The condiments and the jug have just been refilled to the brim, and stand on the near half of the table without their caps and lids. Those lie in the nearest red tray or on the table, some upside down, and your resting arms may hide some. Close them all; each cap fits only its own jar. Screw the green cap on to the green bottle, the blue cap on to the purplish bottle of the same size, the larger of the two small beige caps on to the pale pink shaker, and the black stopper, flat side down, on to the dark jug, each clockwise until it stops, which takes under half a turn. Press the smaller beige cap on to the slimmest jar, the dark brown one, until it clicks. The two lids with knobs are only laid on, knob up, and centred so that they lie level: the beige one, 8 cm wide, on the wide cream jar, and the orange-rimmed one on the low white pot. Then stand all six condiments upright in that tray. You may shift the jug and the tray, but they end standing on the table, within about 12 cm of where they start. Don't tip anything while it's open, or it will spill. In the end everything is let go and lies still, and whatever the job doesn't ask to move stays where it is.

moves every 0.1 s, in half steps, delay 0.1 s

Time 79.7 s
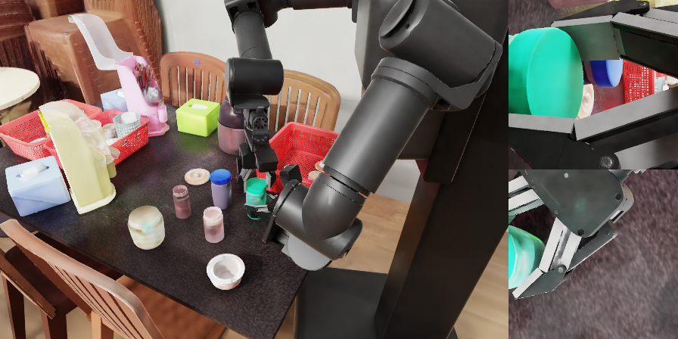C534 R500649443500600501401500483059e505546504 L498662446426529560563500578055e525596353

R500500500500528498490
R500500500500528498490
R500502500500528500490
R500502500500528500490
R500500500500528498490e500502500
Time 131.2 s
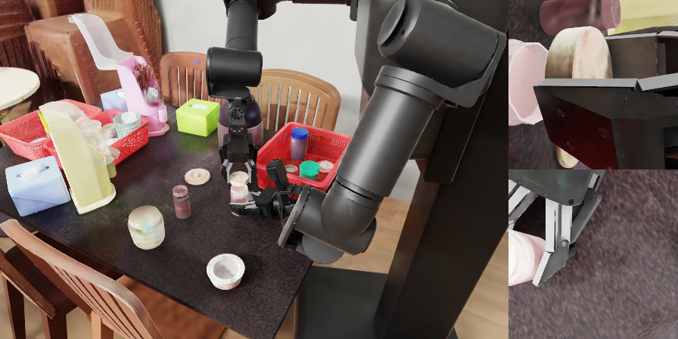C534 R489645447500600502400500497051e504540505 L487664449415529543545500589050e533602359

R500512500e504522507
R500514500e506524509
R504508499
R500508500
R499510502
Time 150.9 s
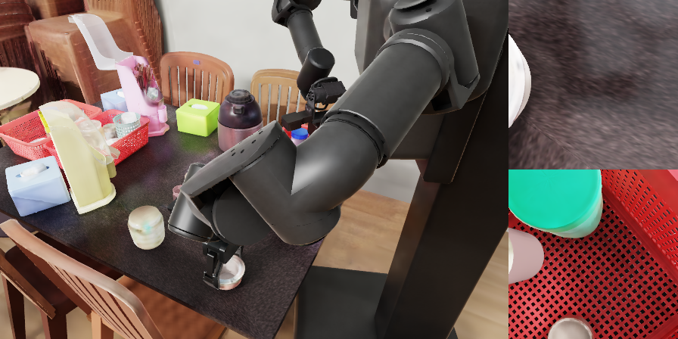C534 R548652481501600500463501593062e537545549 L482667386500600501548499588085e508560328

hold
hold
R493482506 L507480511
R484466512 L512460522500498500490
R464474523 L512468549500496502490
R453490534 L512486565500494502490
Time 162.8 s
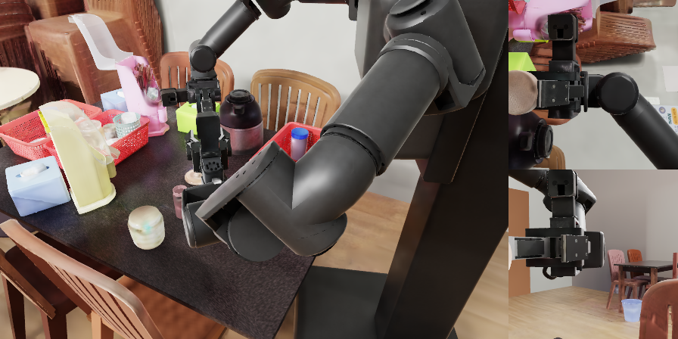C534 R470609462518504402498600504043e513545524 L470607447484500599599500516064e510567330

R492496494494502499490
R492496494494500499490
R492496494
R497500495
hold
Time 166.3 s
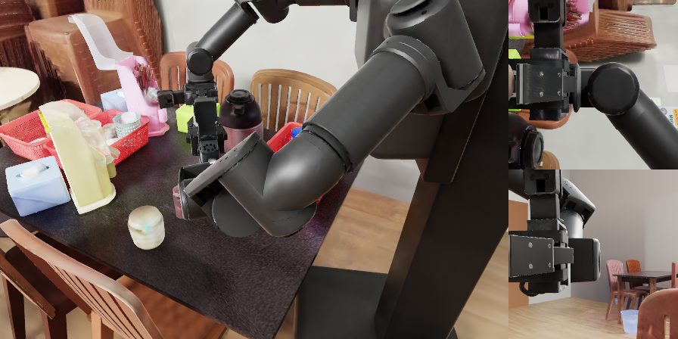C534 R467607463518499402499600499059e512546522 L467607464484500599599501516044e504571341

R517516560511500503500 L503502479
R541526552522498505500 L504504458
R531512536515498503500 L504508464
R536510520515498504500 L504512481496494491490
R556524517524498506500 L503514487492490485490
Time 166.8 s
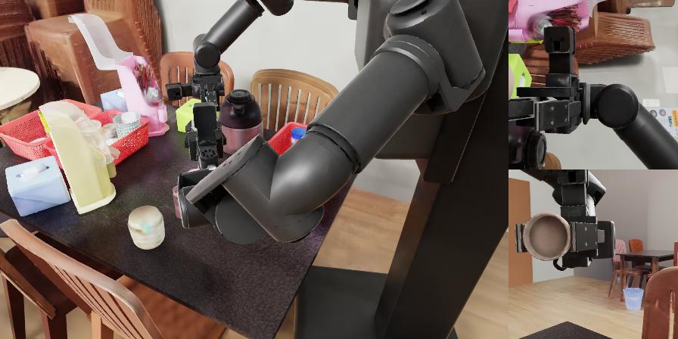C534 R474612473519514403495599513060e517542531 L467607458482501598598499518044e506569337

R561520522522498505500 L501514485490488486490
R560516518522498507495 L495512489488488484490
R562520520525496508495e553472555 L496514493487486481490
R561518520522498507500 L496512493488486484490
R560518516522498507500 L499514494490486484490
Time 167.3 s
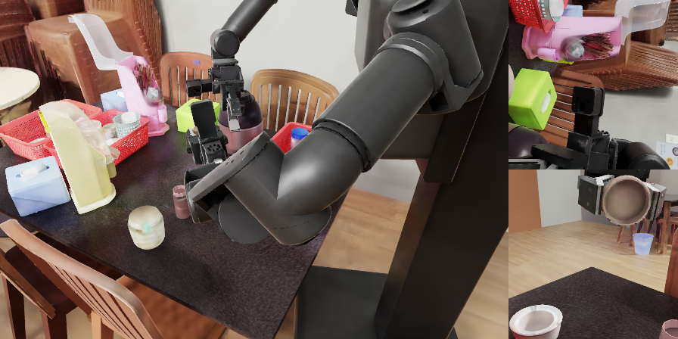C534 R490620478519537409489593536056e528534544 L465611456471514595594487531044e507566333

R562520518524496506500 L494516493487486482490
R561520520524496506500 L495514495487488482490
R560520518524498506500 L493512496489486482490
R564522519524498506500 L493514496489484482490
R562522518522496507500 L495512495488486484490
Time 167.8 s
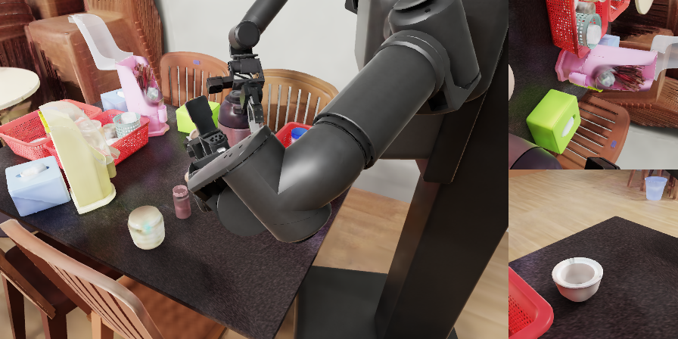C534 R506626483519559421482581556056e542530553 L463615454462530587586476546044e506563332

R560522518522496507494 L495512495488486484490
R562522518525498508494 L493512496487486482490
R562522518524498506500 L493512498490488484490
R563522515522496505500 L494510499490486484490
R564524517524496506500 L493514498487484482490
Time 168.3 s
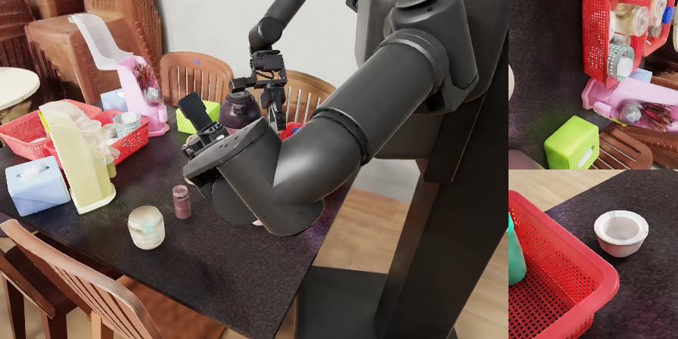C534 R521633489516576437475564572051e556530558 L460620452456546577574469560044e504561333

R563522515524498506500 L494510499490488484490
R563520515522498507495 L493510498490488484490
R564524517524496506495 L493514496488486484490
R563524513522498505500 L493512498488486484490
R563522513522498505500 L491514496488486484490
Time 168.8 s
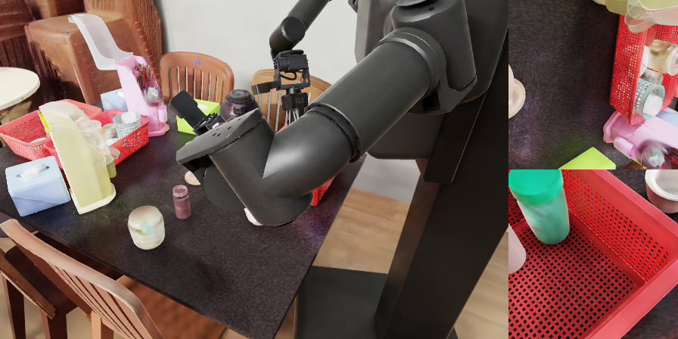C534 R536639494512590458470544585046e571534561 L459624451455561566560466572044e501560337

R566524517524496506500 L489512497490486484490
R563522513522496505500 L491512496490486484490
R566524511522498505500 L491514496487486482490
R567530514526498506500 L491514496487484482490
R566526511521498503500 L489512497488486486490
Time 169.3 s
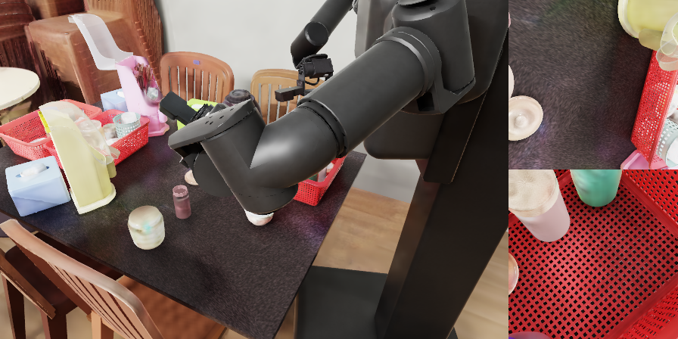C534 R551646500505598481465519592046e580539561 L456628450458574552543466583044e498560342

R551542506524498505494 L491514496487486482490
R536560506528498505494 L488516495487482481490
R540550505522492499495 L489510497490486486490
R535526502509494496500 L490516494487484482490
R516508500 L487520491484480477490
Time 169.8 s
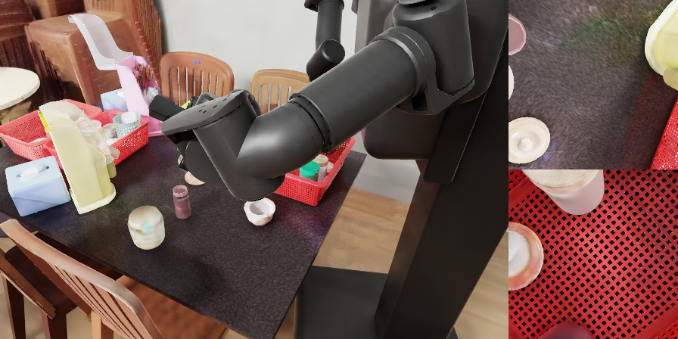C534 R559656501502600499463501593040e566539560 L455632448465586537525470592044e495560349

L486520495484480475490
L484520494482478476490
L484520494482478476490
L486520495484478475490
L489512497491486488490
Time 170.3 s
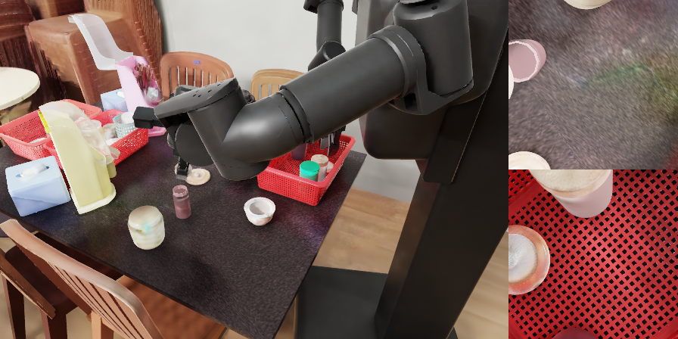C534 R559656501501600500463501593040e565540560 L452638446481597517500483598044e491560359

L491510496491488490490
L494514493488486484490
L493514496490488484490
L493508498494492491490
L493506496494492493490
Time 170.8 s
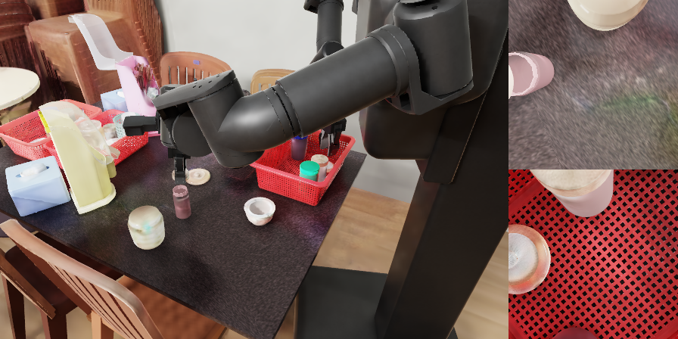C534 R559656501502600500463501593040e565540560 L450640445490599508489491599044e490560368

L495508497493492489490
L495510495491490488490e494492532
L493510496491488488490e495492532
L493508496492492494490
L497506497
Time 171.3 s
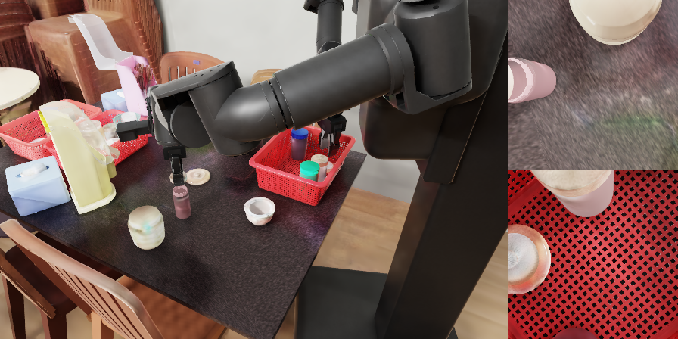C534 R559656501502600500463501593040e565540560 L449642444499600501480498598044e489560373

L501502498
L501502498
L501502498
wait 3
L500508498
L500516498
L502522500
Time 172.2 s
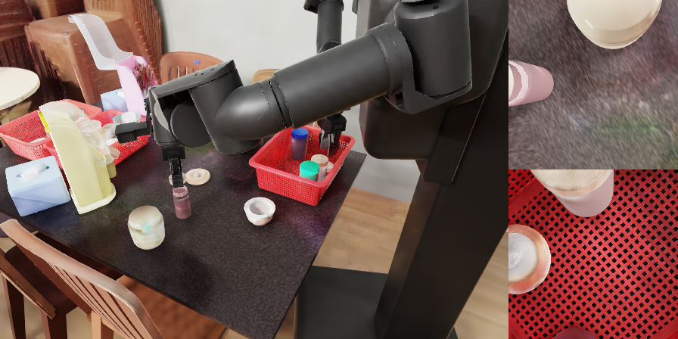C534 R559656501502600500463501593040e565540560 L449643444499600501480499598044e489560374

L505522503
L504522501
L502522501
L502522501
L502522501
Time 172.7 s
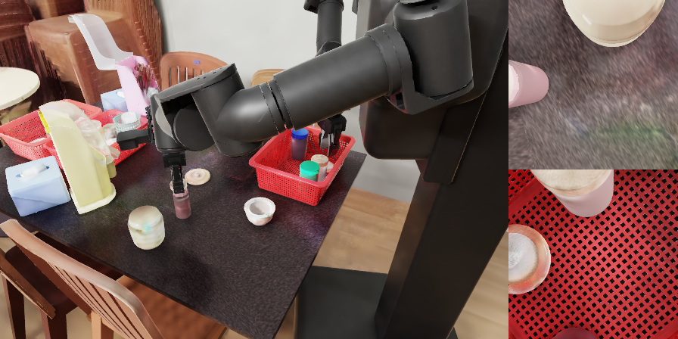C534 R559656501502600500463501593040e565540560 L449648444499600501480499598044e490562376

L502516501
L502512501
L502508501
L502508501
L502506501
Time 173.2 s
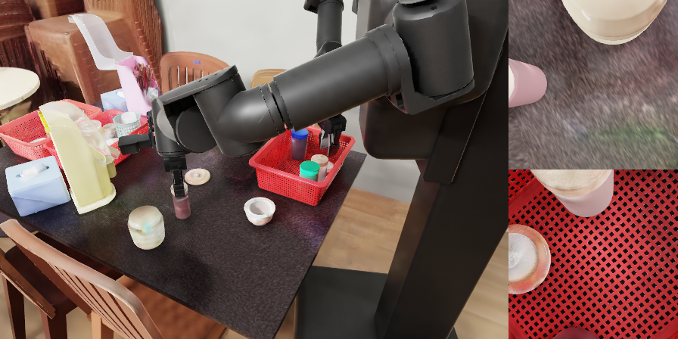C534 R559656501502600500463501593040e565540560 L449651444499600501480499598044e491563377

L502506501
L502506501
L502508501
L502508501
L504508499
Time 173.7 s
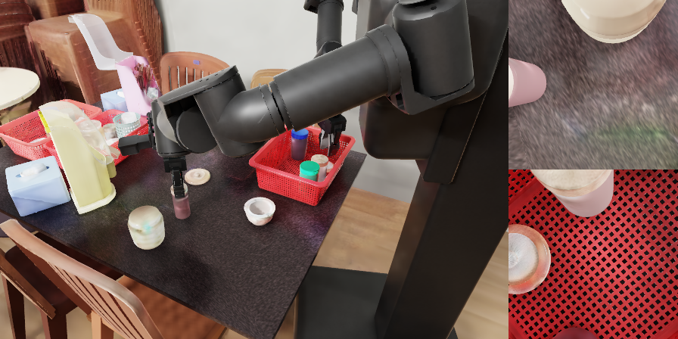C534 R559656501502600500463501593040e565540560 L449651444499600501480499598044e491563378

L504510499
L504512499
L504512499
L506512499
L506514499
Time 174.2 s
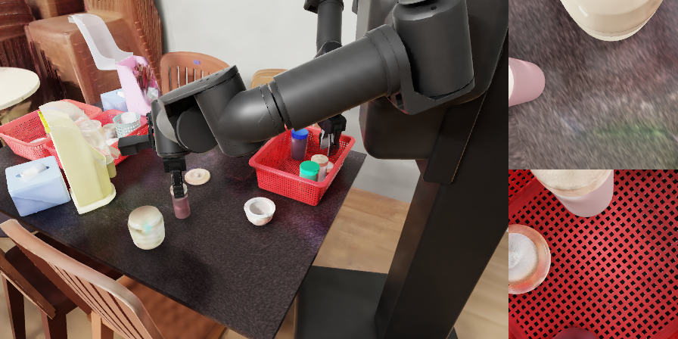C534 R559656501502600500463501593040e565540560 L448652444499600501480499598044e491563378

L506514499
L506512499
L506510499
L506512499
L506514499
L506512499
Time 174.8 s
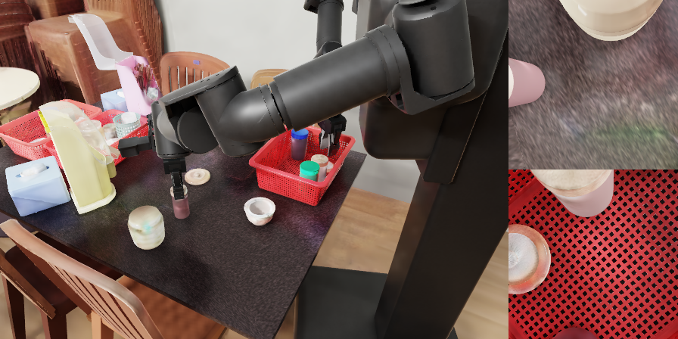C534 R559656501502600500463501593040e565540560 L448653444499600501480499598044e491564379

L500500500
hold
hold
hold
hold
R500522500 L500500500500500500517
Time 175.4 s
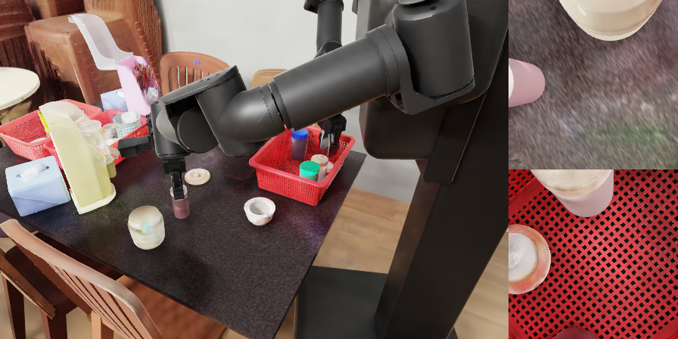C534 R559656501502600500463501593040e564540560 L448653444499600501480499598044e491563379

R498546500 L500500500500500500517
R502556500 L500478498500500500513
R504554499 L497454495
R506530499500498498465 L477458473501506512514
R504510499500498500465 L463476449500512525514
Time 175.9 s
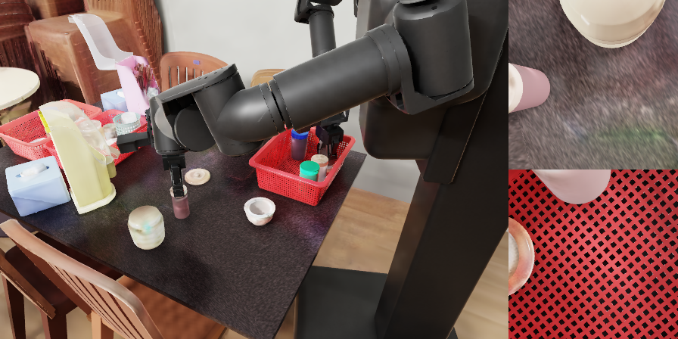C534 R559666502501600500463501593034e555546557 L448648443498600500481499598061e490562376

R500502498500500500477 L475492457498508519509
R500502498500500500493 L478498460498508517517
R500502498500500500493 L473500455498510519515
R500500500500500500493 L470502445496508519510
L483500471498506511500
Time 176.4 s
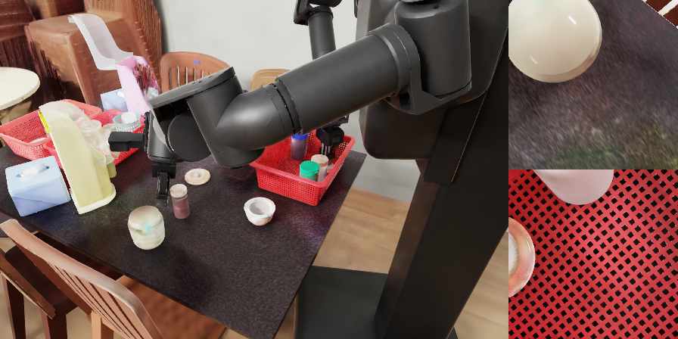C534 R559667501502600500463501593014e555546557 L439647429478597499490499600087e490559363

L489500480500506508515
L484498477500506510515
L485500473498504511510
L487498481500504508500
L490498486499504506500
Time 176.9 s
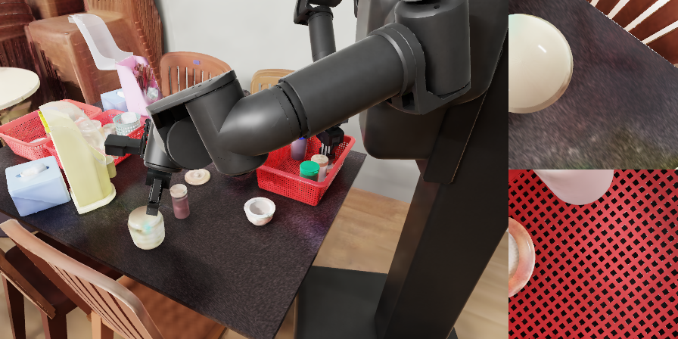C534 R559667501502600500463501593014e555546557 L436647424471596499495499600102e491558358

L490498486
L494498491501502504500
L491498490501502506500
L493498489499502504500
L494500491499502504500
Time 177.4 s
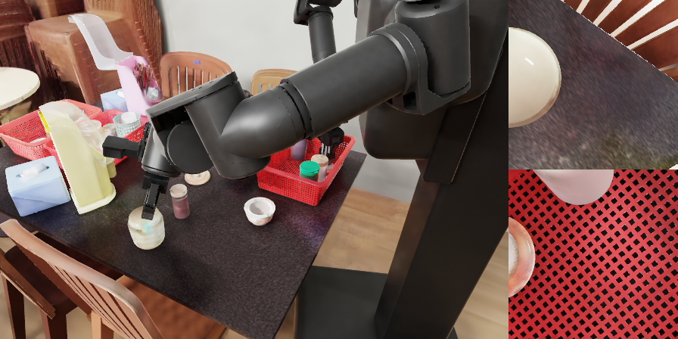C534 R559667501502600500463501593014e555546557 L434648420467594499497500600102e491558355

L495498495
hold
hold
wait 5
R500474500 L492520500
R500446500 L484542500
